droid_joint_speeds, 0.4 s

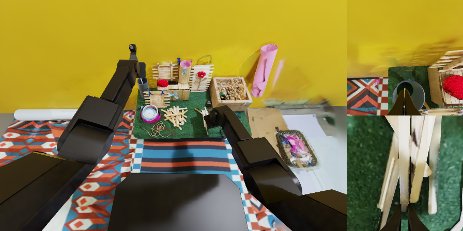R joints -20 6 14 -54 -9 9 67, 553 -185 13, 10 4 -99, 28 -96 -1, 7. L joints 38 -9 -20 57 18 12 -49, 759 206 215, 68 2 -73, 1 -100 -1, 1. Torso joints 220. Base. Camera 220 23 692, 50 0 -86, 1 -100 0

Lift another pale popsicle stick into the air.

[0.01, -0.02, 0.00, -0.27, 0.00, -0.02, 0.27, 0.98, 0.00, 0.05, 0.00, -0.34, 0.02, -0.07, 0.29, 1.00, 0.000, 0.000, 0.000, 0.000]
